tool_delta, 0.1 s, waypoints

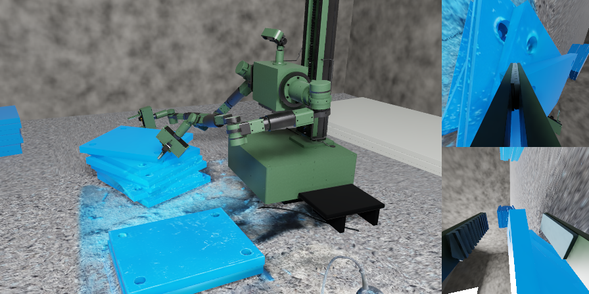R -581 725 2426, -85 17 -49, 15 98 9, 74. L -305 716 1826, -60 77 22, -73 -64 24, 0. Camera 965, 0 34 94, 100 0 0

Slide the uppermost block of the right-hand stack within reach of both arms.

R500500500500500500498 L509501501500500500500
